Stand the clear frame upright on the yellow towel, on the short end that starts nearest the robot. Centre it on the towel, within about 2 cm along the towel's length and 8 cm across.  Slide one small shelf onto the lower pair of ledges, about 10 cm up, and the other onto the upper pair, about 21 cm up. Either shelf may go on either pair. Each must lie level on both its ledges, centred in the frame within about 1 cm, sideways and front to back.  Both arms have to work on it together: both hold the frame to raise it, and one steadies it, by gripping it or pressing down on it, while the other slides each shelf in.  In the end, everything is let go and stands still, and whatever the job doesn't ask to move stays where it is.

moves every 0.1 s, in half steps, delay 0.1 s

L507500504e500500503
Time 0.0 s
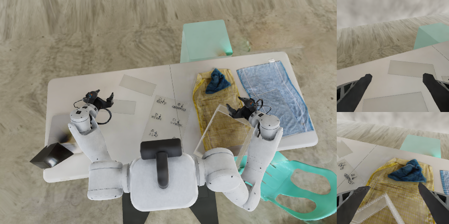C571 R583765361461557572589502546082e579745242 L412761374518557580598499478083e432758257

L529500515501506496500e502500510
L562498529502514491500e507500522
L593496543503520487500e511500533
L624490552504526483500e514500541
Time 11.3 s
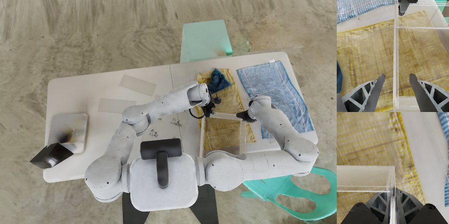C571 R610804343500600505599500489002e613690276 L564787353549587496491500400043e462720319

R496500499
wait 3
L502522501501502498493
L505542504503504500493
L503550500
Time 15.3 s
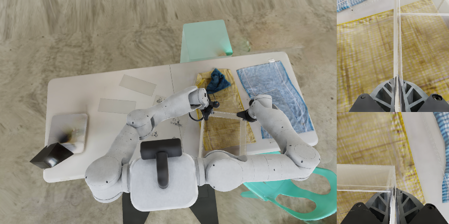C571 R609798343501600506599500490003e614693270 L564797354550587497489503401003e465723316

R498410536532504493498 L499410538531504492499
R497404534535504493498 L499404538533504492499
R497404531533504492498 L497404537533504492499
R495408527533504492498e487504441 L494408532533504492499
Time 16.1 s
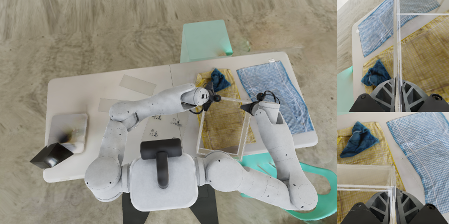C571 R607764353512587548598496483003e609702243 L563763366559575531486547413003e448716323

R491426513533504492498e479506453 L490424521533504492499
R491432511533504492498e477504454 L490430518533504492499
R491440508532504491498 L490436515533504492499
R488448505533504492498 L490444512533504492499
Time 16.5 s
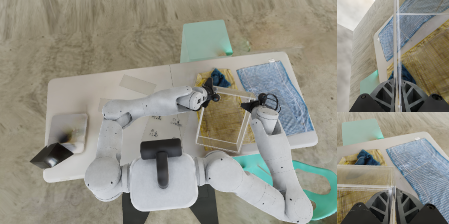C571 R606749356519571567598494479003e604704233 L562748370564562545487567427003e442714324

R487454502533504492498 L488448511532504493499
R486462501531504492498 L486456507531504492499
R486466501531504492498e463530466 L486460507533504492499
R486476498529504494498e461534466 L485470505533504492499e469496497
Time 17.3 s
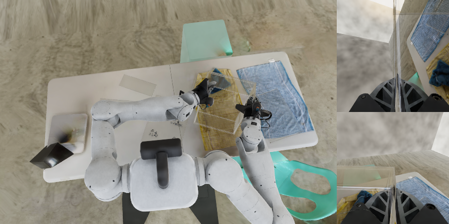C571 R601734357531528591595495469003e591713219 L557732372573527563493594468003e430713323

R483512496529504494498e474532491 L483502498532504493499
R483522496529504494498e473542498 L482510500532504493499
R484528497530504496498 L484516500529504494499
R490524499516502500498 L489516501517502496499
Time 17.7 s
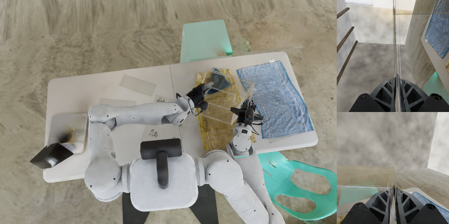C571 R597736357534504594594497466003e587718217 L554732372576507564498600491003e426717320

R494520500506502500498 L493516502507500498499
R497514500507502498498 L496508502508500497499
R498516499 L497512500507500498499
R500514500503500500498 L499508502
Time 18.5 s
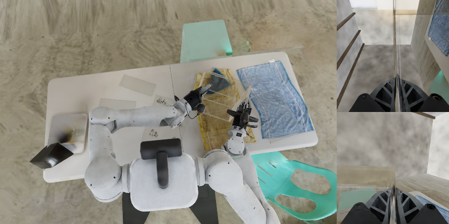C571 R596741356535497594594499465002e585722219 L553737372577502564499600498003e425720318

R502510501 L500506503
R502506501
hold
L502496501
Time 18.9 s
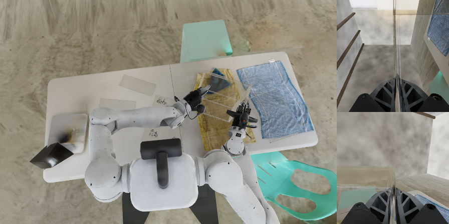C571 R596743357535498594594499465002e585723219 L553739372577502564499600498003e425721318

L502494501
L499496502
L499496502
L499494502
L499496502
L499496502
L499496502
L499496502
L499494502
L499496502
L499496502
R500502500 L500496500503500500540
R500504500 L500496500503500500540
R500504500 L491500492500500500540
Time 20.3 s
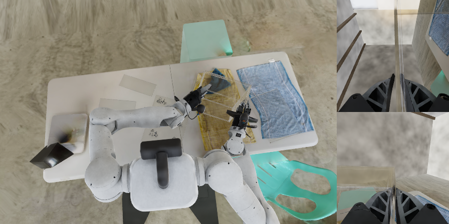C571 R596743357535497594594498465002e585723219 L553738372577500564500600500024e425721318

R501506498 L483502486500500500540
R501506498 L471504472500502500536
R500506500 L462506462497502500519
R500506500 L450508454494498500506
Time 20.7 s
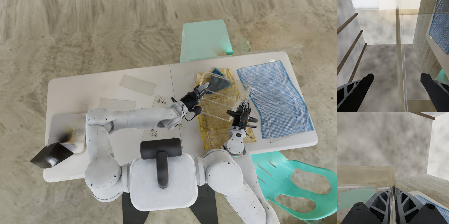C571 R596743357535496594594498465002e585723219 L548737369577499564500600501079e420721316

R500506500 L445508450494498498500
R501506498 L450508454494498498500
R501506498 L445516466487490494500
R501506498 L438520471479484490500
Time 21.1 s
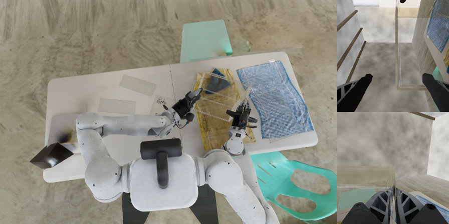C571 R596743357535496594594498465002e585723219 L539738362575500566501600499082e411721312

R501506498 L449522477481486492500
R501506498 L451526490482486490500
R500504500 L443534501479484487500
R500504500 L452534504481486492500
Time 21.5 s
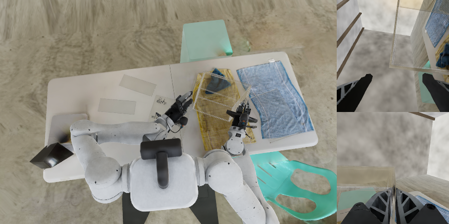C571 R596743357535496594594498465002e585723219 L526742359566503575511598486082e404725303

R500504500 L452534506481486492500
R500504500 L447536510479482487500e479528451
L454534508482486490500e484524454
L455536506481486489500
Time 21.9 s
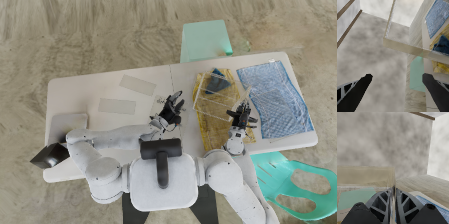C571 R596743357535496594594499465002e585724219 L515748361558509581520595476082e399729295

L446538511479482487500
L455534506481486492500
L455532506481486492500
L446534511479482487500
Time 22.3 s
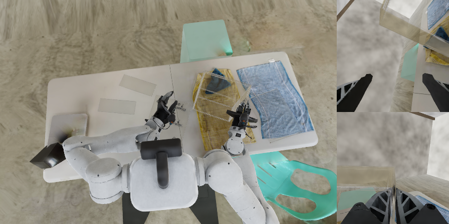C571 R596743357535496594594499465002e585724220 L506754364550515585528590468082e397732289

L455532509482486490500
L457534508482486490500
L446536511481482489500
L452534509484486491500
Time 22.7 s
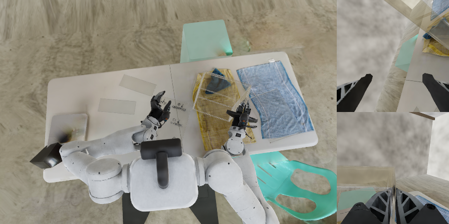C571 R596743357535496594594499465002e585724220 L494761367540523589541582460082e394733282

L452534509482486490500
L444538513479482487500
L454532511484484491500
L455532509484486491500
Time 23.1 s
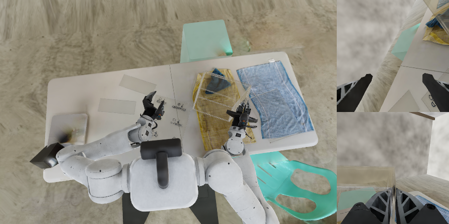C571 R596743357535496594594499465002e585724220 L484768370532532589552573456082e392733278

L446538511479484487500
L451532511482484490500
L452532509484484491500
L448538511481482489500
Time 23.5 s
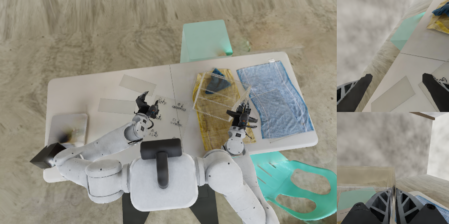C571 R596743357535496594594499465002e585724220 L474774372524541588562563454082e390732275

L453532512484486491500
L454530511485486490500
L446536511479482487500
L452532509482484490500
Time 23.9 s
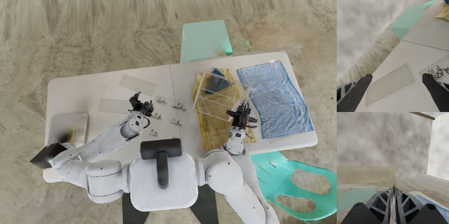C571 R596743357535496594594499465002e585724220 L463781375517550585572552454082e389732272

L456530512485486490500
L448538511481484489500
L454530511484486491500
L454530511484484488500
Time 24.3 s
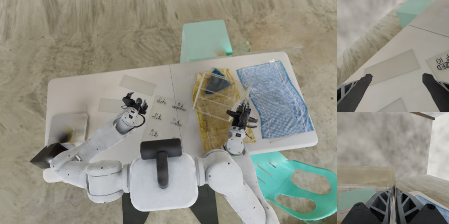C571 R596743357535496594594499465002e585724220 L453787378511559580581542458082e389731272

L448538511479482487500
L456530512484486491500
L460526513485486490500
L451534514482482487500
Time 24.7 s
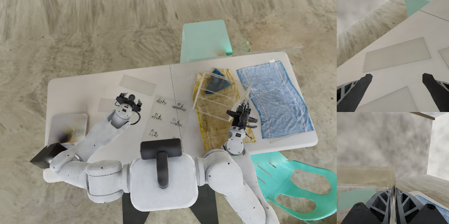C571 R596743357535496594594499465002e585724220 L442794380507568573588531463082e389731272

L457528513485486490500
L460528513484486488500
L453532515481482486500
L457526516485484490500
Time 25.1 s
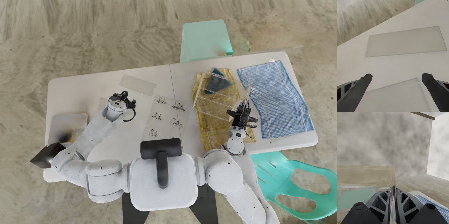C571 R596743357535496594594499465002e585724220 L433800382505576565593521469082e389732273

L460526516485486490500
L463532513484486488500
L461526514488486490500
L484514510494492492500
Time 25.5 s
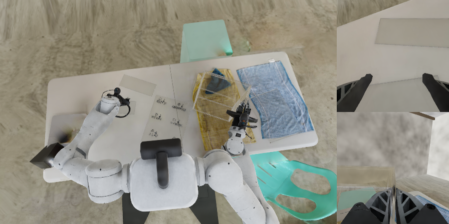C571 R596743357535496594594499465002e585724220 L422807385503584555597510480082e391732277

L488514508494494495500e501490520
L492518506492492493500e500490524
L485518505491492495500
L489514506494496495500
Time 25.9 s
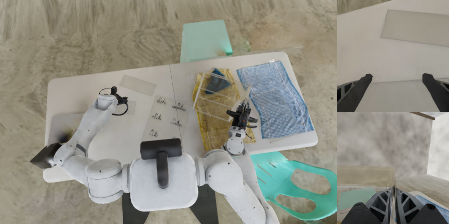C571 R596743357535496594594499465002e585724220 L418811386503586550599505486082e392731280

L497512503495498496500
L499510502495496496500
L502510501495498496500
L500508503497498497500e498490514
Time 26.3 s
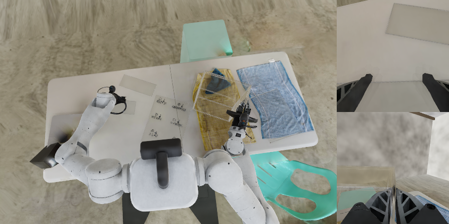C571 R596743357535496594594499465002e585724220 L415813387503588547599503488082e393731282

L500508503e497488513
L495506503498498499500
L497506503
L504504501
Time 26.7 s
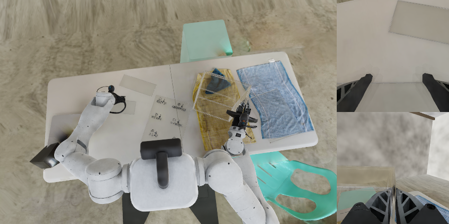C571 R596743357535496594594499465002e585724220 L414814387503589546600502490082e392730284

L508502499
L508502499
L508502499
L508502499
L508502499
L508502499
L506500500
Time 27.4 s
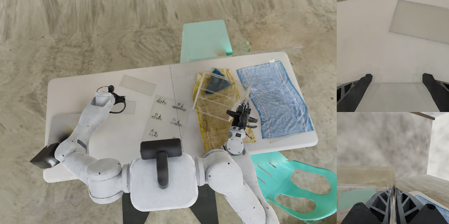C571 R596743357535496594594499465002e585724220 L414815387503589546600501490082e393730284

hold
hold
L503508500
L503516503
L502518501
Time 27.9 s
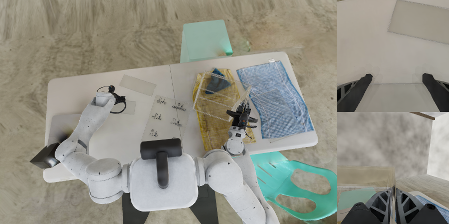C571 R596743357535496594594499465002e585724220 L415816387504589546600501490082e393730285

L502514501
L502510501
L502510501e501492511
L500512500e501492511
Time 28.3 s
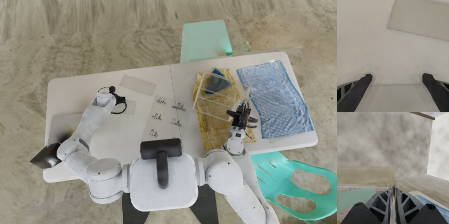C571 R596743357535496594594499465002e585724220 L415819388504589546600500490082e394731286

L494512500
L494506500
hold
hold
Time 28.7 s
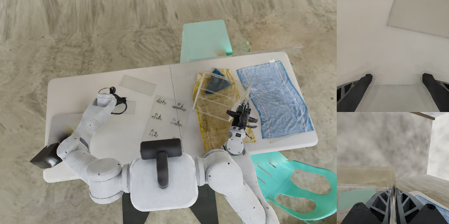C571 R596743357535496594594499465002e585724220 L415820388504589546600501490082e394730287

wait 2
L500504500
L500506500
L500506500
L500504497
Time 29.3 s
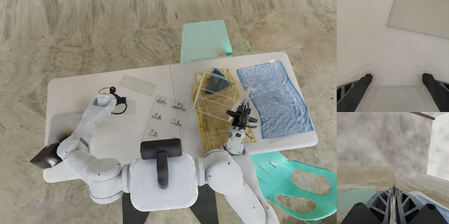C571 R596743357535496594594499465002e585724220 L415821388504589546600501490082e394730287

L500504497
L500504497
L498504496
L498504496
L498504496
L498504496
L498504496
L500504497
L500504497
L500504497
L500504497
L500506497
L500506497
L498506496
L500506494
L500506494
L500506494
L500506494
L500506494
L500506494
L500506494
L500506494
L500506494
L500506494
L500506494
L500506494
L498506490
L499504486
L497504476
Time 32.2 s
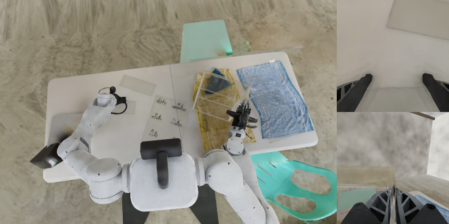C571 R596743357535496594594499465002e585724220 L415821389504588547600501490082e394730287

L495504472497498500500
L492506467497496500500
L491506461497494500500
L491504452497492500500
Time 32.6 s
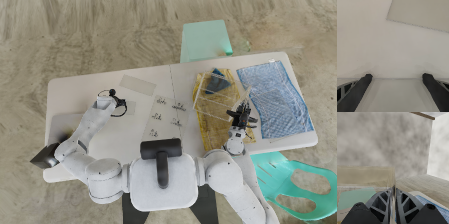C571 R596743357535496594594499465002e585724220 L415821384503588546600501492082e392730283

L492504448497492500500
L491506442498492499500
L491506437500490500500
L492506433497490500500
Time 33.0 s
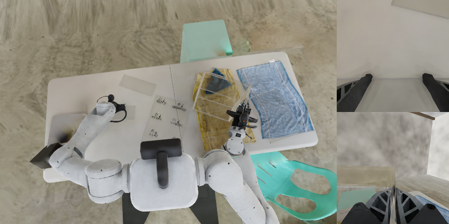C571 R596743357535496594594499465002e585724220 L413821374501588547600500498082e388729275

L496506431497490500500
L495506432497492500500
L498506432497494500500
L498504432497492500500
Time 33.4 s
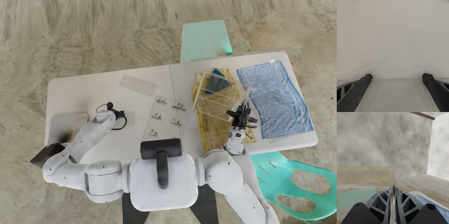C571 R596743357535496594594499465002e585724220 L412821362498588547600500505082e384726267

L499506431497492500500
L501506432497494500500
L502504430496494499500
L503504432496494499500
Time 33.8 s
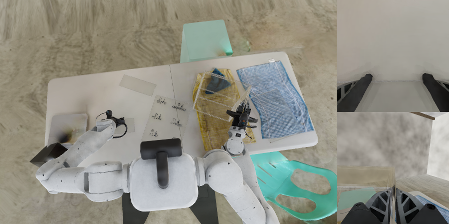C571 R596743357535496594594499465002e585724220 L412820352495588547600500510082e381722261

L500500500500500500500
L500500500500500500500
L497500521
L499496526
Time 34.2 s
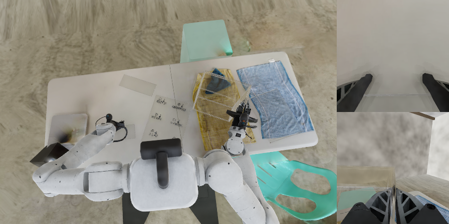C571 R596743357535496594594499465002e585724220 L413820346494588546599500511082e380720259

L501496511
L500496506
L500496506
L500496506
L500498503e500500500
L500498497e498498499
L500500494e498496499
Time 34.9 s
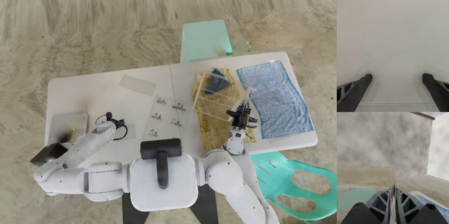C571 R596743357535496594594499465002e585724220 L412820349494588547599500512082e380721260

L500500494e498498499
hold
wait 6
L501502496497502500500
L502506494494502500500
